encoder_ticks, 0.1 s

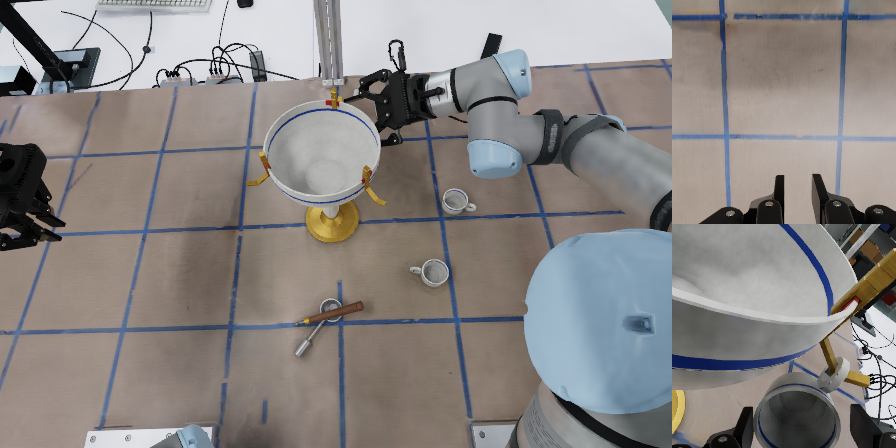R joints 87 -62 96 -140 -32 -112, 686 -48 214, 20 84 -50, 82 14 56, 69. L joints -63 -78 -105 -87 90 116, 421 431 305, 0 0 -100, -100 0 0, 22. Camera 170 -36 814, 42 4 -91, -3 -100 -5
3039,1343,3141,456,1685,779,69,1332,1166,852,1059,3072,3369,22

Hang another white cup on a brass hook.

3029,1330,3145,480,1686,760,69,1332,1166,852,1059,3072,3369,22
